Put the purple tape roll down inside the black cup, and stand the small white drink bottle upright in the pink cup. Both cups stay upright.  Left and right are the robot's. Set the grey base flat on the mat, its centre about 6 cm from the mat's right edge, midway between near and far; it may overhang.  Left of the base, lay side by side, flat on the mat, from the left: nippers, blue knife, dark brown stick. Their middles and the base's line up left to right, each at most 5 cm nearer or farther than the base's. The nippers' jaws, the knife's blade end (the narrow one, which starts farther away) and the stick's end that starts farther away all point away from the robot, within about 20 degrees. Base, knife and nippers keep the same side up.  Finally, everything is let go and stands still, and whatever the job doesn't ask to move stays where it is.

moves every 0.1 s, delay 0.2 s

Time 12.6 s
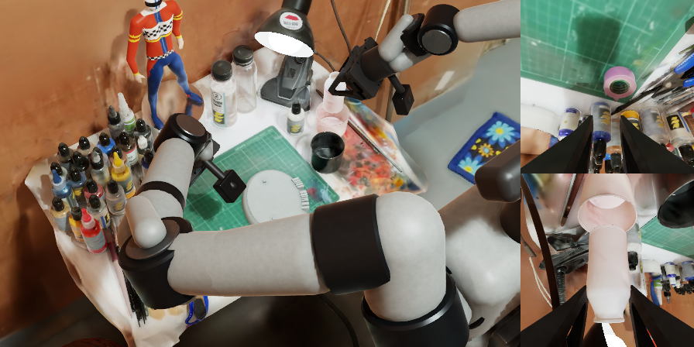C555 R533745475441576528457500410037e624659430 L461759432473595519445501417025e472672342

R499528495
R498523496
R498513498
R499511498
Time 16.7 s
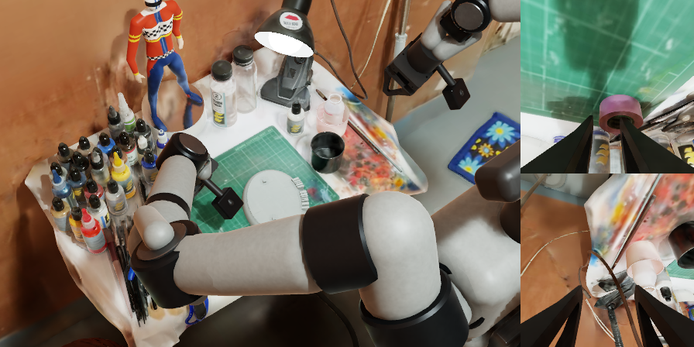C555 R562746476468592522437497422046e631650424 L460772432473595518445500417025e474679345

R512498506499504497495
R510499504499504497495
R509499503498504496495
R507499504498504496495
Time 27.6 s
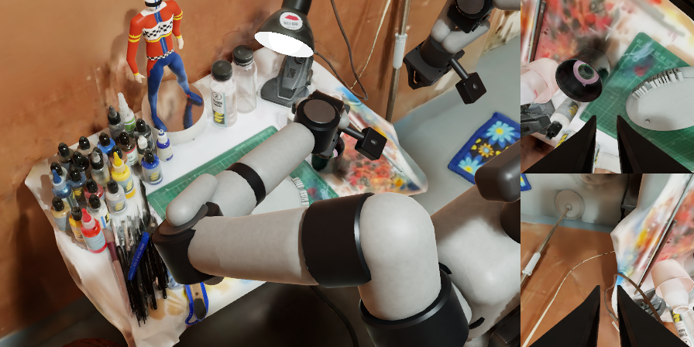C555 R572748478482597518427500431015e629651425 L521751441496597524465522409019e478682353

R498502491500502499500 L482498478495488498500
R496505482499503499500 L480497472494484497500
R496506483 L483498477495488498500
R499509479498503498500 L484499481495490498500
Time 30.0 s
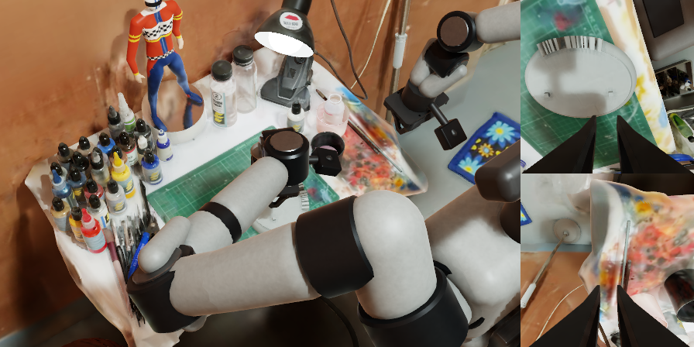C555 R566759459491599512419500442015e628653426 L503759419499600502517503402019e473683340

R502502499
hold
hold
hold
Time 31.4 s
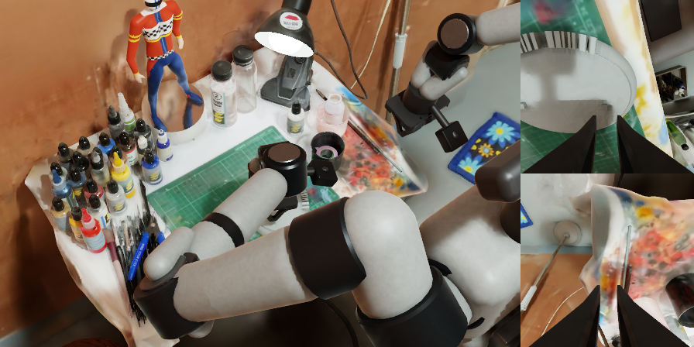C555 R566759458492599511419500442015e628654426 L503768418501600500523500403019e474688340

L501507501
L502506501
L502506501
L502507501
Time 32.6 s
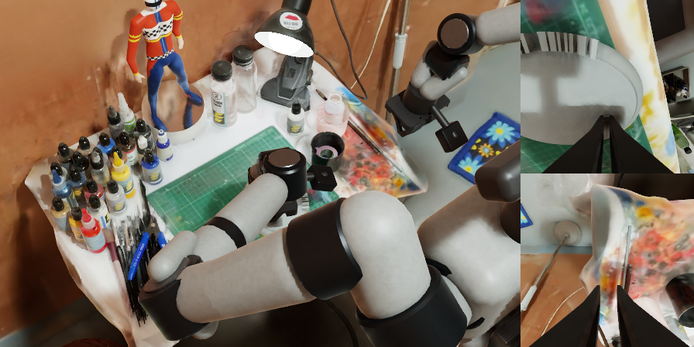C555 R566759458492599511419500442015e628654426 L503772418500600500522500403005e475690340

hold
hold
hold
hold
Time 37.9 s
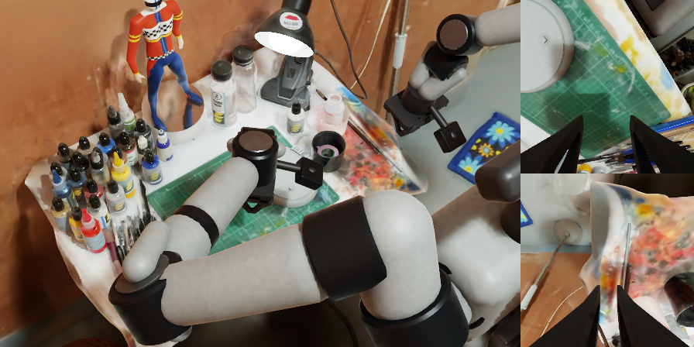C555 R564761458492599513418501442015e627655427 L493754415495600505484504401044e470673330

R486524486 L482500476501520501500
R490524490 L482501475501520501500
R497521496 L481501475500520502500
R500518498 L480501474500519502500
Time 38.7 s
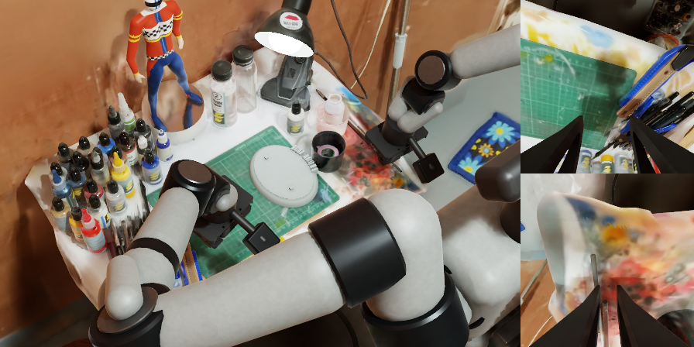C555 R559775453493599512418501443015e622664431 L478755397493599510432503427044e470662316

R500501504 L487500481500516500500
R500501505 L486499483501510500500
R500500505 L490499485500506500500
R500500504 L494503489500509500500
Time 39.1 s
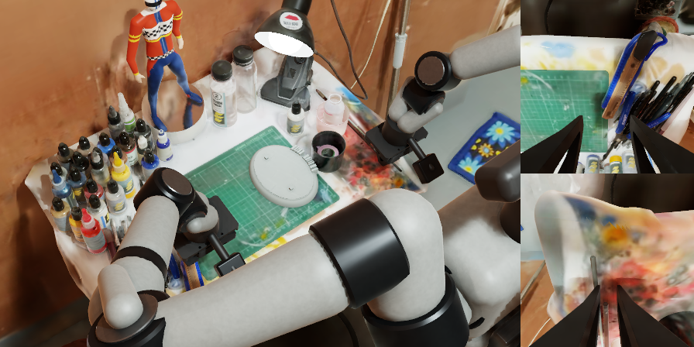C555 R559776454492599511418500443015e621665431 L472755390494599512417502444044e470659313

R500501502 L497506492500512499500
R500501502 L497507493500511499500
R500501502 L501506494500507499500
L503505496500506499500
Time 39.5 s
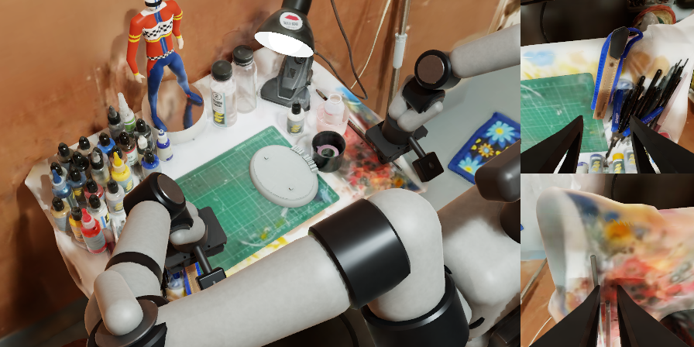C555 R559776454492599511418500443015e621665431 L468756387493599513410500457044e470659312

L504505497500507499500
L505506498499507498500
L506506498499507498500
L505506500500507498500
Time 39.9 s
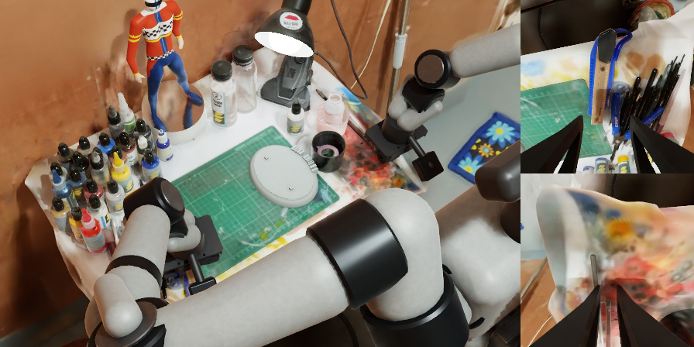C555 R559776454492599511418500443015e621665431 L468758386494599513407499464044e470660312

L505506499500507498500
L505504499500504498500
L505502498
L504501499
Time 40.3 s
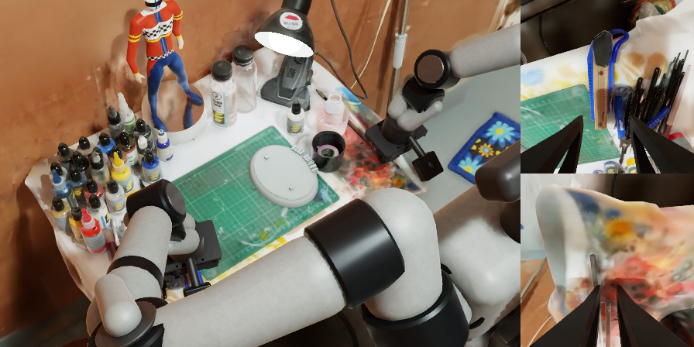C555 R559776454492599511418500443015e621665431 L468760386494599514404499471044e470661313

L504501499
L504500499
L504500499
L503500499
L502500499
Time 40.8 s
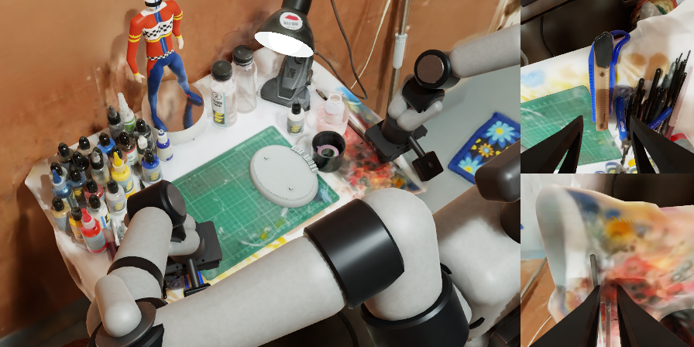C555 R559776454492599511418500443015e621665431 L468760386495599515404500471044e470662313

L502500499
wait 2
R498501502
R497502505
R494502509
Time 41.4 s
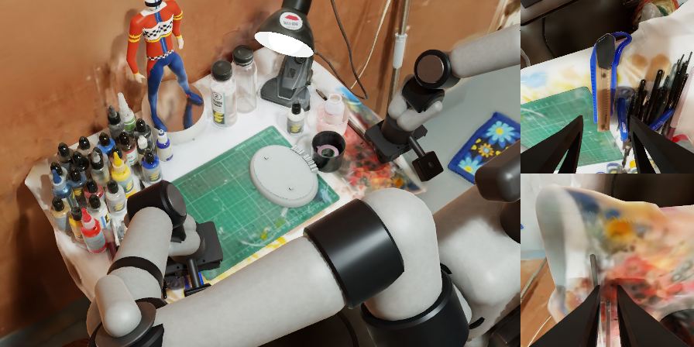C555 R558776455492599511418500443015e621665431 L469760386496599514404500472044e470662313

R490500510
R486500516
R500500500500500500500
R500500500
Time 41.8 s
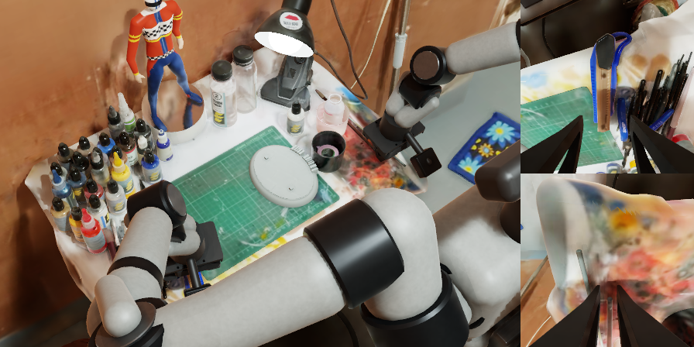C555 R558776457493599510418500443015e620666431 L469760386496599514404500472044e470662313

R499500502
R498499500
hold
R498492501501500501495
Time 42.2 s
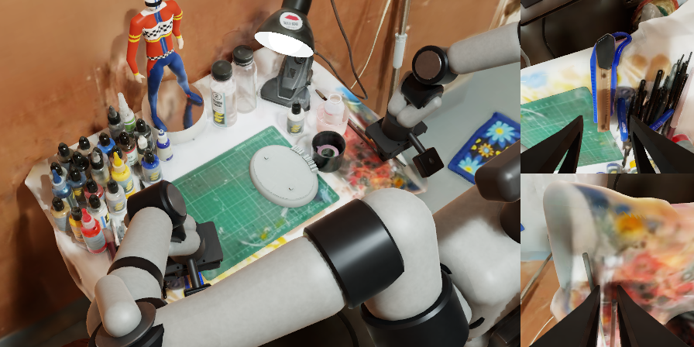C555 R559776456493599510418500443015e620666431 L469760386496599514404500472044e470662313

R498486501501500501495
R491485508501499501495
R484487516501499501495
R478491522501500501495
R475493519
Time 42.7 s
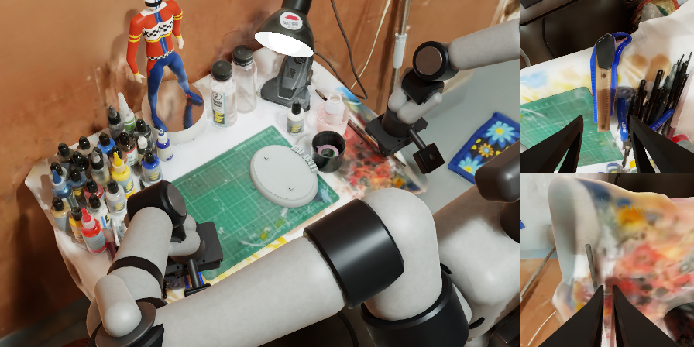C555 R559774460494599511418501442003e619665432 L469760386496599514404500472044e470662313

R480495511
R484498507
R486499507
R485498508
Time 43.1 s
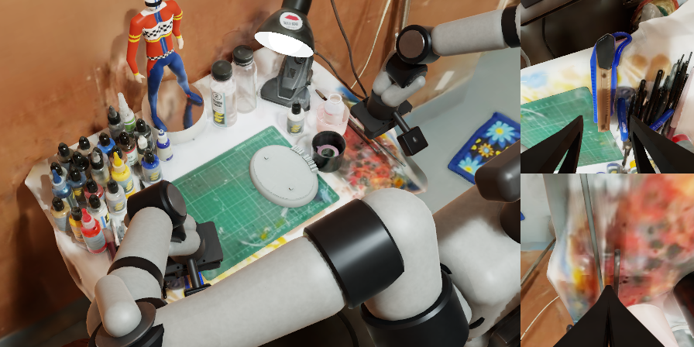C555 R552773467494599512418502443000e614667434 L469760386496599514404500472044e470662313

R488499503
R492502499
R495504498
R496504498
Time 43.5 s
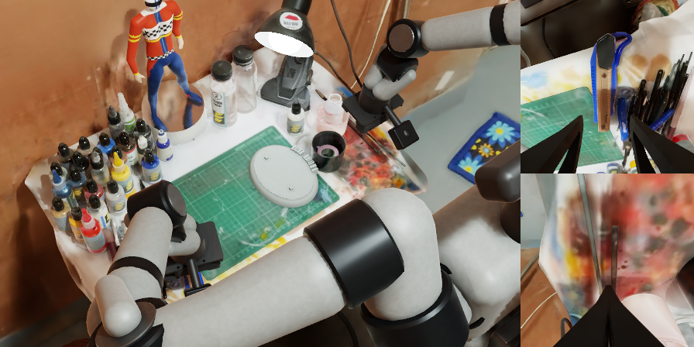C555 R549773470493599512418501443000e611669434 L469760386496599514404500472044e470662313

R495503498
R494500498
R494501498
R495502498
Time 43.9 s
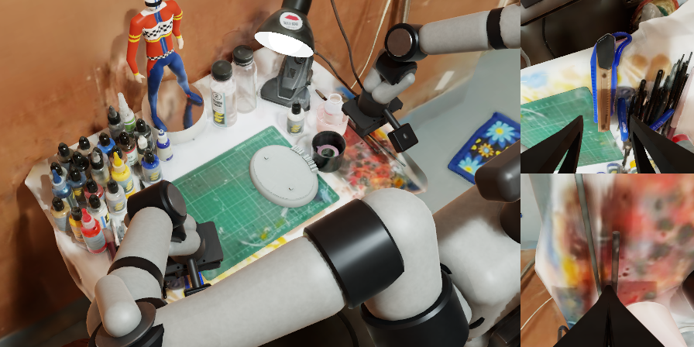C555 R550775470493599512418501443000e610671434 L469760386496599514404500472044e470662313

R495503497
R495500497
R495500498
R495500498
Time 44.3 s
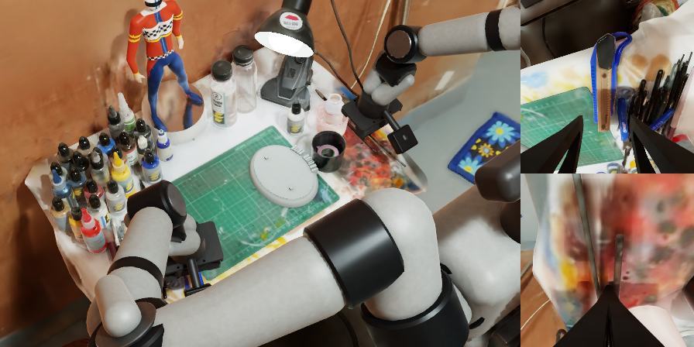C555 R550776470493599512418501442000e610671435 L469760386496599514404500472044e470662313

R495500498
R495500498
R495500498
R495500498
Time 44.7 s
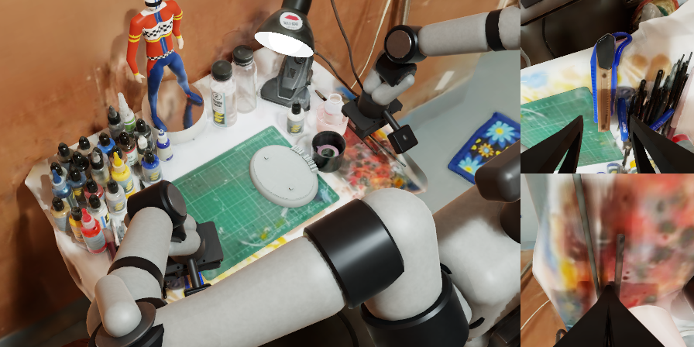C555 R550776470493599512418501442000e610671435 L469760386496599514404500472044e470662313

R495500498
R495500498
R495500498
R495500498
R495500498
R495500498
R495500498
R495500498
R495500498
R495500498
R497498499
R498496501
R498491500
R498485500
R496486498500500501514
R493488496500500501514
R494495495500500501509
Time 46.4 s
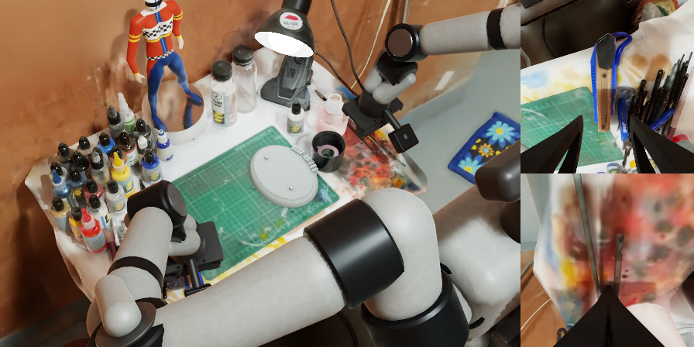C555 R549774470492599511418500443004e610671434 L469760386496599514404500472044e470662313

R496499496
R497502498
R498503498
R498503498
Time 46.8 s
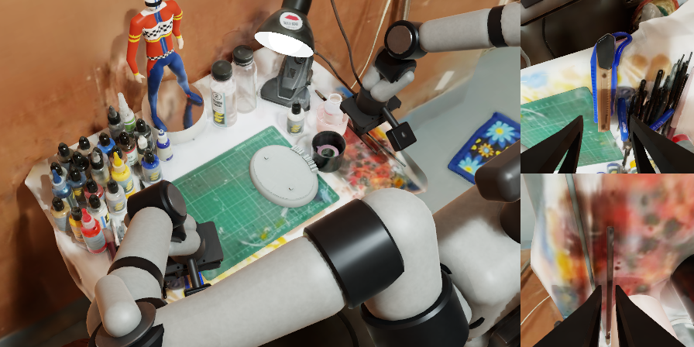C555 R548773469492599511418499443012e610670434 L469760386496599514404500472044e470662313

R498505498
R496505498
R496503497
R496501497
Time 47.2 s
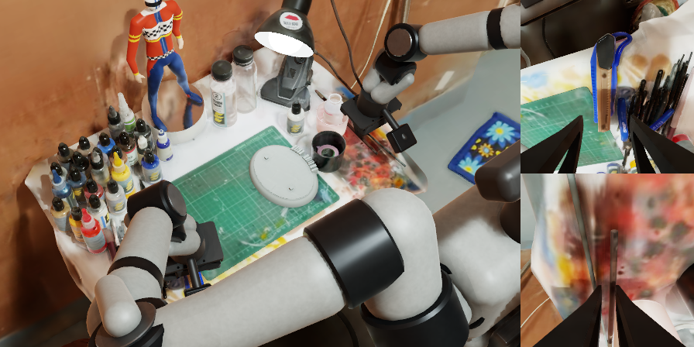C555 R549776470493599512418501443012e610671434 L469760386496599514404500472044e470662313

R496500498
R496499498
R496499498
R496499498500499501495
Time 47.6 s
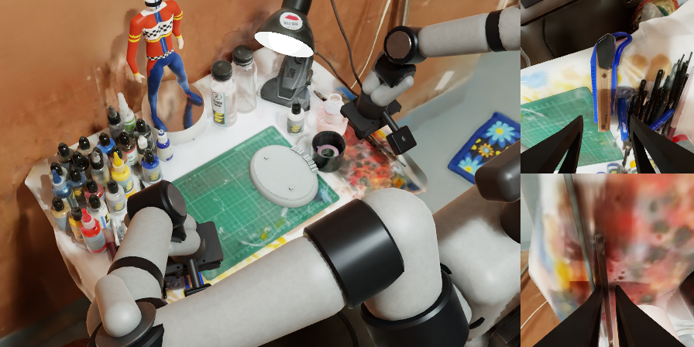C555 R549776470493599512418501443012e610672435 L469760386496599514404500472044e470662313

R496499498500499501495
R496499498500500500495
R498499498500500500495
R498499499500499500495
hold
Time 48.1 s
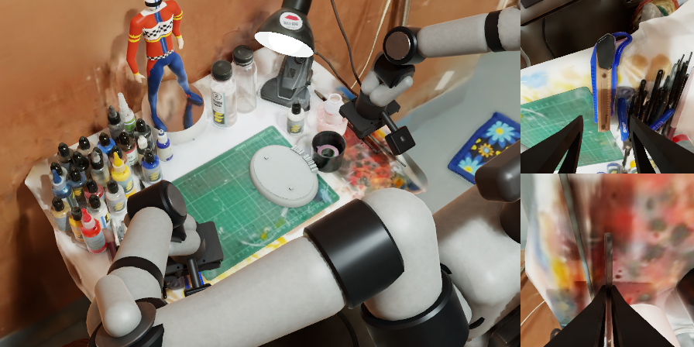C555 R548776469492599512418500442004e610671435 L469760386496599514404500472044e470662313

hold
hold
R500500499500500500507
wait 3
R503496501
R505492503
R504487503
R504483505
R502472505
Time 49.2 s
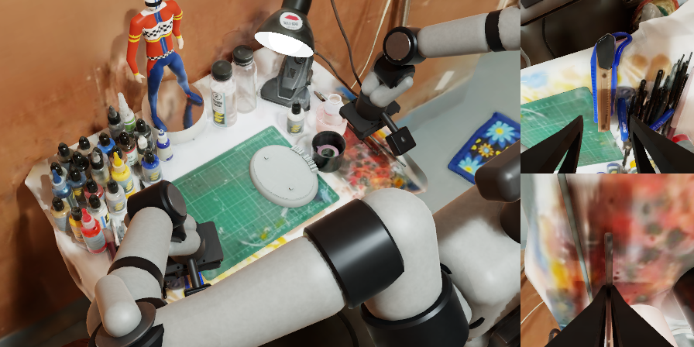C555 R549775469492599511419500442004e610670434 L469760386496599514404500472044e470662313

R502464503
R501455504
R500451505
R487458491
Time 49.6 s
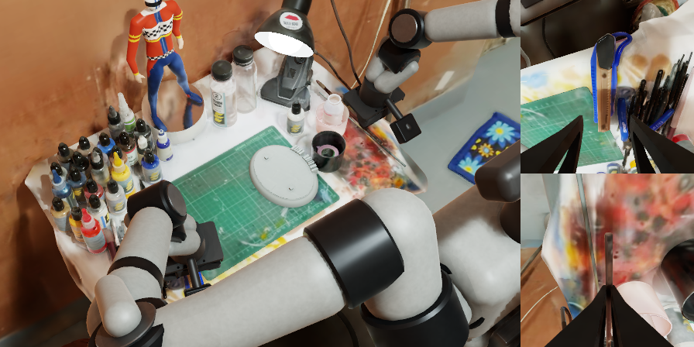C555 R549762469492599510419499442004e613663433 L469760386496599514404500472044e470662313

R475465480
R469480473
R469490476
R472495477
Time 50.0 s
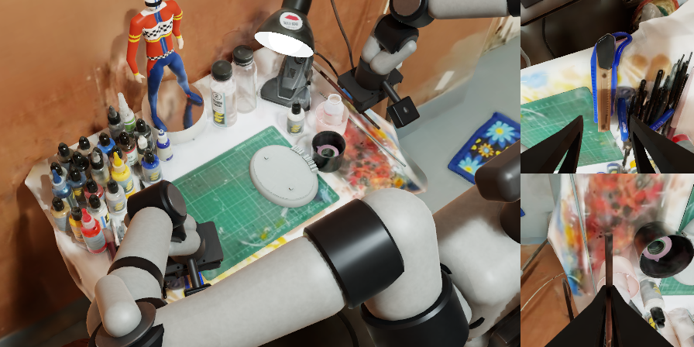C555 R542749462492599511418500442004e613656432 L469760386496599514404500472044e470662313

R472496475
R470495476
R470495476
R470499475
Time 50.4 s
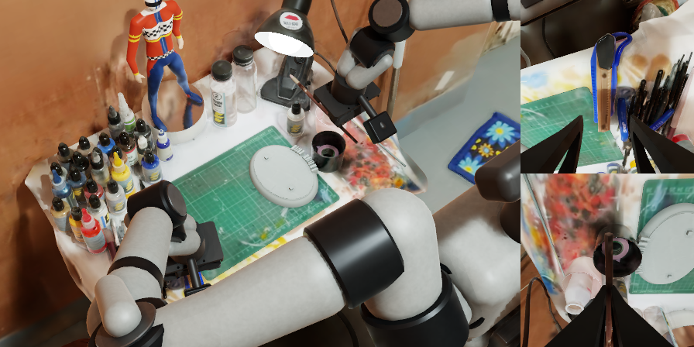C555 R531749452492599511418500443004e609657433 L469760386496599514404500472044e470662313

R471502475
R471505474
R473511475
R475517475
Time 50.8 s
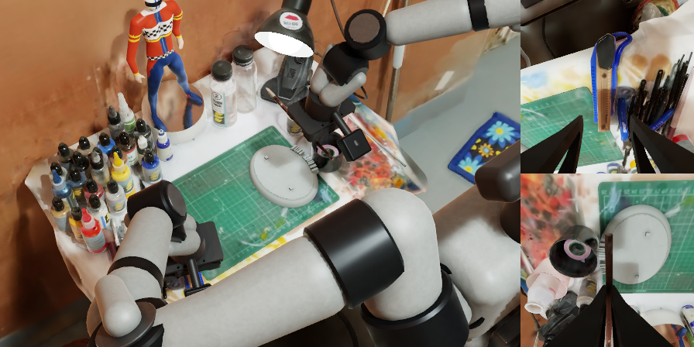C555 R519749444492599513418501442004e602660434 L469760386496599514404500472044e470662313

R477520476
R477521480
R478522481
R479522481
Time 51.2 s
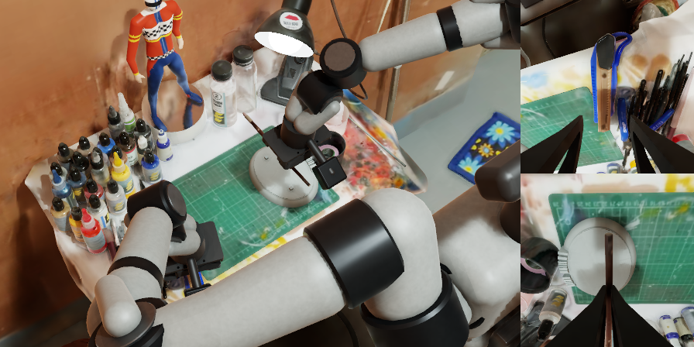C555 R509756434491599511419500442004e593666434 L469760386496599514404500472044e470662313

R487513489
R489512492
R490515494
R490517493
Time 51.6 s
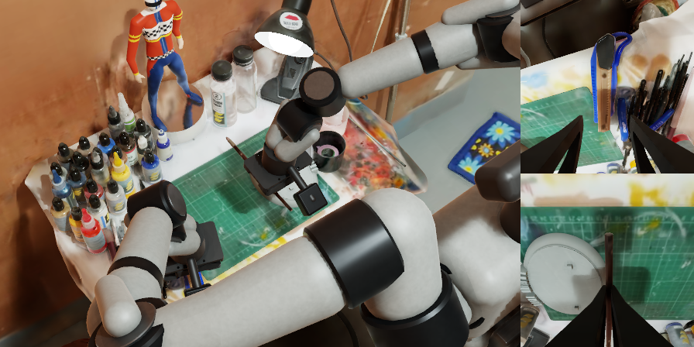C555 R503762428491599511419499441004e587673434 L469760386496599514404500472044e470662313

R492512492
R495509498
R498510502
R500511503
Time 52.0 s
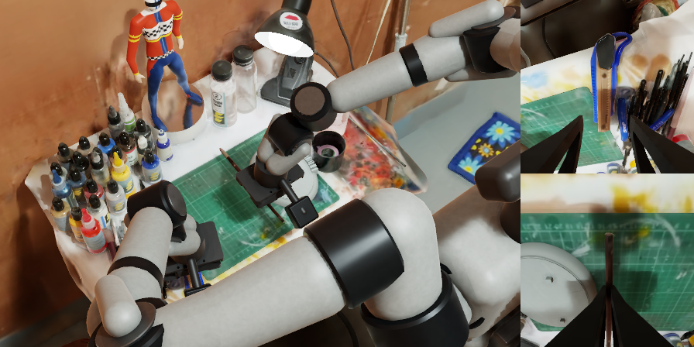C555 R500767425491599511419499441004e583676433 L469760386496599514404500472044e470662313

R500509501
R498506501
R497505501
R498505501
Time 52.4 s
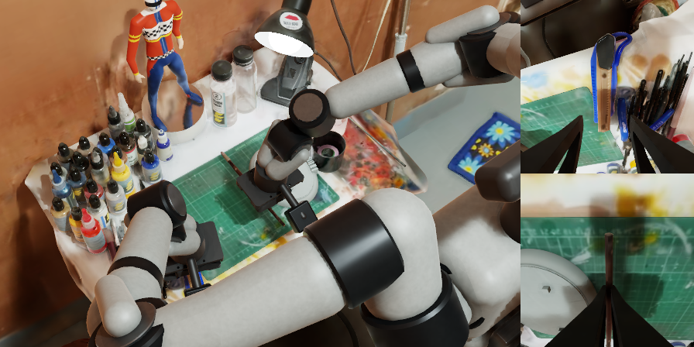C555 R501771425492599512419501442004e583678432 L469760386496599514404500472044e470662313

R498505501
R498506501
R498504502
R499502501
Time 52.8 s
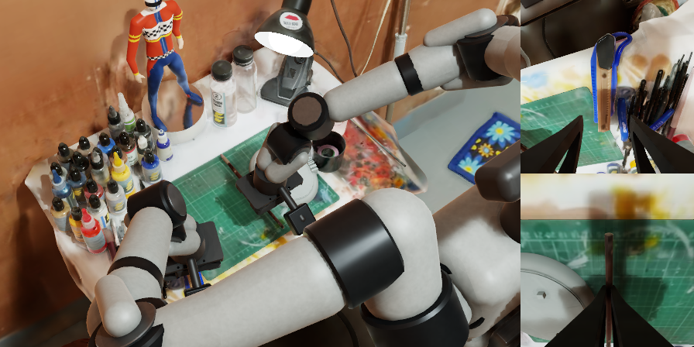C555 R501773425492599512419501442004e582679432 L469760386496599514404500472044e470662313

R498500501499501501514
R498500501500501501512
R499500501500501501507
hold
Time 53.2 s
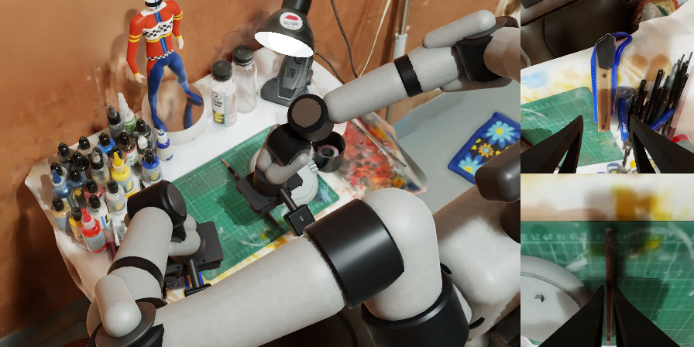C555 R500773425492599512419501442015e582680432 L469760386496599514404500472044e470662313

hold
hold
hold
hold
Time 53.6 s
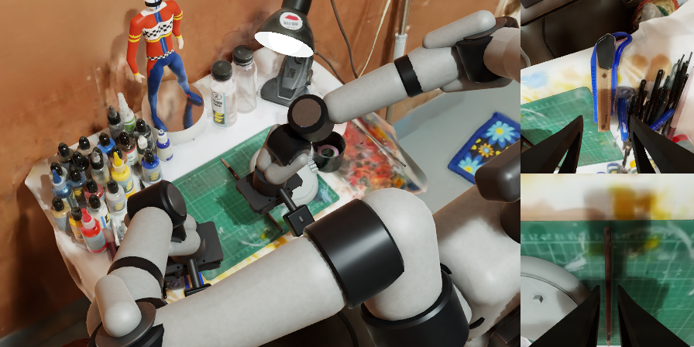C555 R500773425492599512418500442015e582679432 L469760386496599514404500472044e470663313

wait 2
R499489500 L501510500
R499478501 L502520500500501500500
R506469504500499500500 L502527500
R512463511501498500500 L502527499
R521466515 L502522499
R525470515501498499500 L501517500
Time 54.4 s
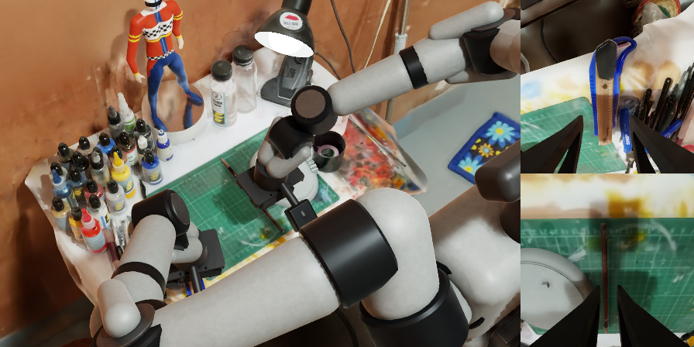C555 R502764424490599510419498441015e586674433 L469768386496599514404500473044e469666314

R526473514501497499500 L500514501
R528478514501497499500 L500511501
R530481514501497499500 L500508501
R533485514500497499500 L500507501
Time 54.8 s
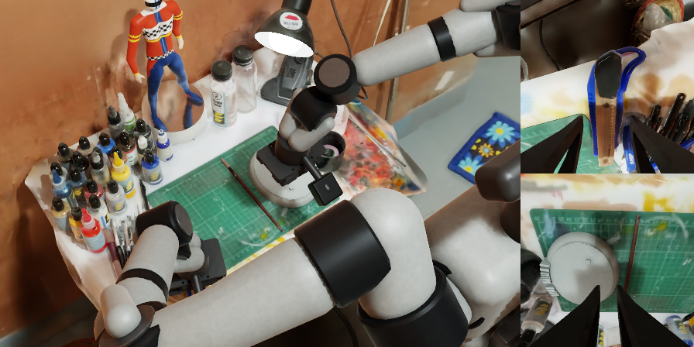C555 R511754429490599511422499438015e596664434 L470773386496599514404500473044e469670315

R535488514500497499500 L499505500
R536491515501497500500 L499503500
R535492515501497500500 L499502500
R534493514500498499500 L499502500
